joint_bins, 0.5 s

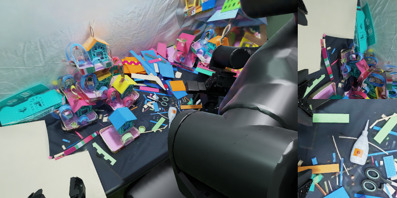R joints 5 -52 38 -134 -68 78 -38, 143 -184 47, 9 11 -99, 75 -67 -1, 82. L joints 37 8 45 -116 4 18 -63, 258 433 152, 75 -33 -58, -37 -93 4, 82. Camera 46 362 805, 32 -46 -83, -69 -71 13

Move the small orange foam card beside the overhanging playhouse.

69 119 157 154 124 136 163 255 128 128 128 128 128 128 128 255
